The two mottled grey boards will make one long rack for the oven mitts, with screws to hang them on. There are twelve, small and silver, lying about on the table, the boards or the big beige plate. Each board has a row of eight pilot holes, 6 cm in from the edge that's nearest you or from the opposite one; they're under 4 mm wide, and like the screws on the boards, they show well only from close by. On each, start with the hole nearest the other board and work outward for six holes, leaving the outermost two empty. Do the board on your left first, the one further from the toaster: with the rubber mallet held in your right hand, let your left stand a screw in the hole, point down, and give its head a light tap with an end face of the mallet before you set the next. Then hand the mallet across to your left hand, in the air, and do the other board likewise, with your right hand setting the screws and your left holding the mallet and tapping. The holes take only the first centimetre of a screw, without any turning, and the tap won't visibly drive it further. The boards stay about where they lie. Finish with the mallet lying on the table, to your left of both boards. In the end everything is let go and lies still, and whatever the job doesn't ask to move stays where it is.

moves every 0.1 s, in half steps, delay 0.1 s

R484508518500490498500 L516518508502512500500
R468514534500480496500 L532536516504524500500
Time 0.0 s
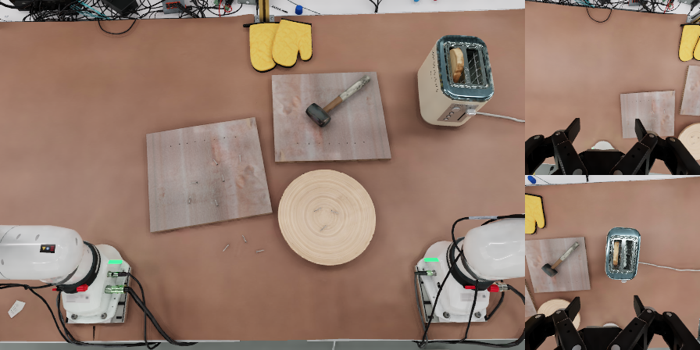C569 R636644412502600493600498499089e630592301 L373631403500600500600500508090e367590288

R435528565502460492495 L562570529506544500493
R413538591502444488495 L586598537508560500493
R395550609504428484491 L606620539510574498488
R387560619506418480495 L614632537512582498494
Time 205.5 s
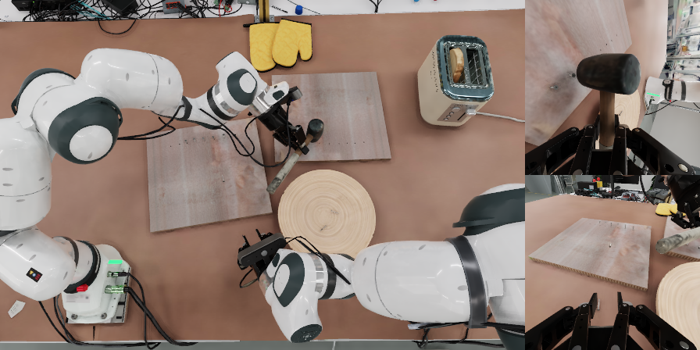C569 R482745296463562569587498549038e578610258 L525733358563559449550419468026e407626329

R468538490508488510500 L494494494
R476534494504492508500 L494494496
R482524496502494508500 L494494496
R484516494502494508500 L494496496
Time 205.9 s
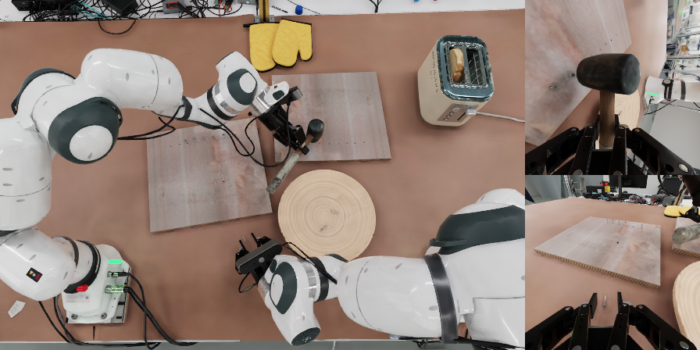C569 R480751295460559570586498551038e573615255 L525733358563559449549419468026e407625329

R486504494502494508500 L494496498
R488498494500496508500 L494496498
R488492494500496508500 L494496498
R490492494500496508500 L494498496
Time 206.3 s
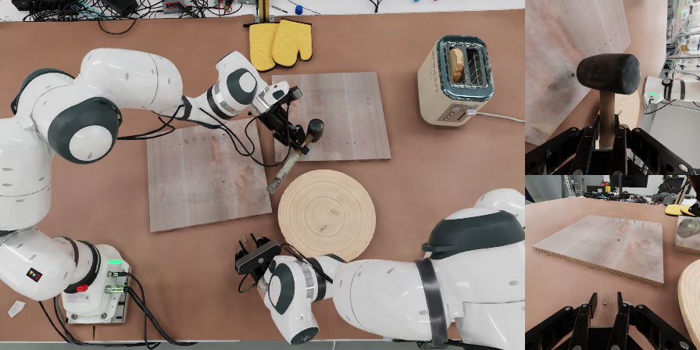C569 R479753295460559570586498551038e572617254 L525732358563559449549419468026e407625329

R490492494500496506500 L494500496
R492492494500496506500 L494502496
R492492494500496506500 L496502496
R496494496
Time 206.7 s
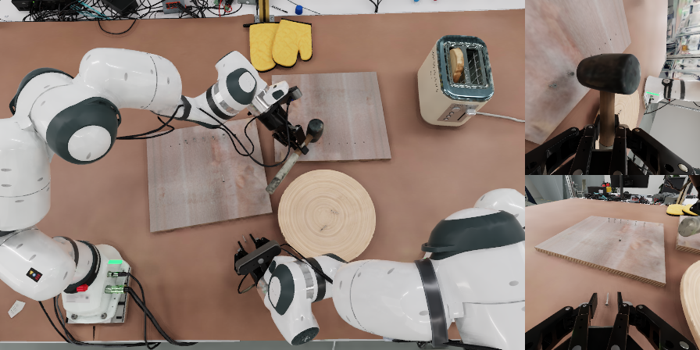C569 R478753294458558570585500552038e572617254 L524732358562559449550419468026e407625329

R498496500
hold
R504500502
R506502502
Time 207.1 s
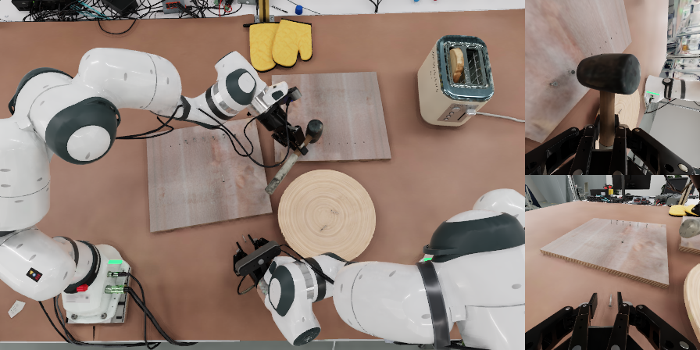C569 R477752294456557569585501553038e572617253 L524732357562559449550419468026e407625329

R506502502
R506502500
R504500500
hold
hold
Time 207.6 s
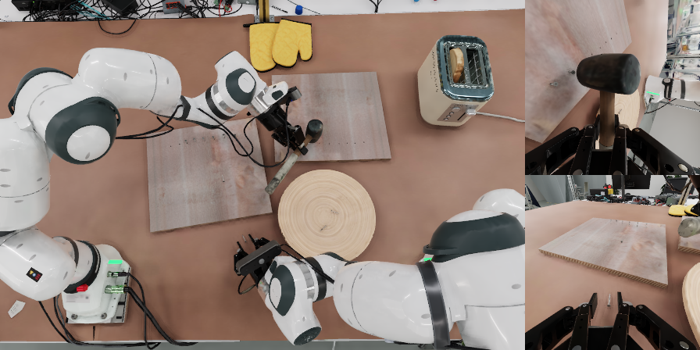C569 R478752294456557569585501553038e572617253 L524732358562559449550419468026e407624329

hold
R500504500500504500490
R500508502500508500490
R500514504500512500481
R500518504500516500489
R496520504502514500491
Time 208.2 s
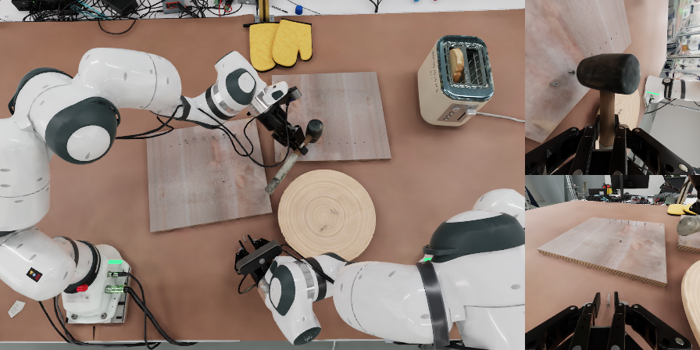C569 R478753295458558570586501551018e572617253 L524732358562559449550420468026e407624329

R494520502502510498500
R492520500502508498500
R494520500502506498500
R494514500502506498500
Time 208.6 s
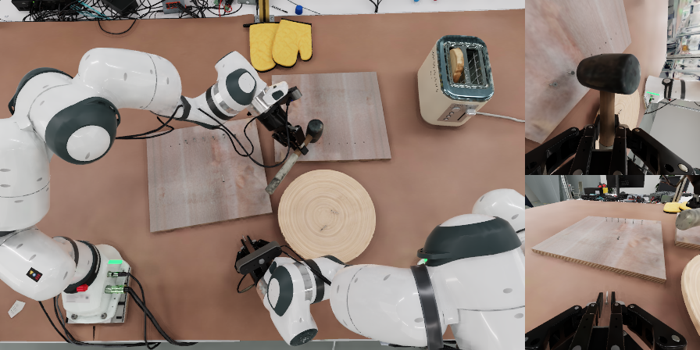C569 R478755295459558571587501549018e571619252 L524732358562559449550420468026e407624329

R494510500
R494506500
R494506498500506500500
R496504500500506500500
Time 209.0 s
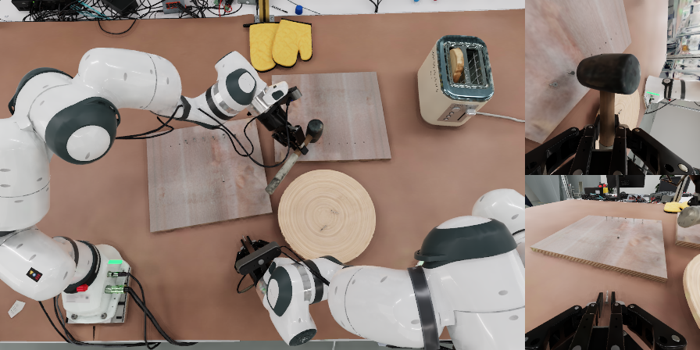C569 R478756295460558571587501549018e570620252 L524732358562559449550420468026e407624329

R496506500
R498506502
R498504502
R500504502
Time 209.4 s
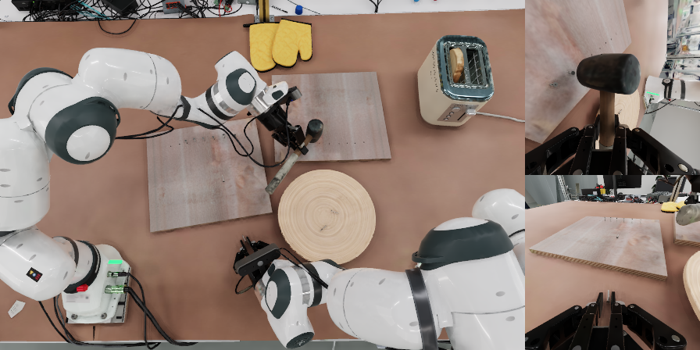C569 R478756295461557572588502547018e570621252 L524732358563559449550420468026e407624329

R500504502
R502504502
R502504500
R502504500
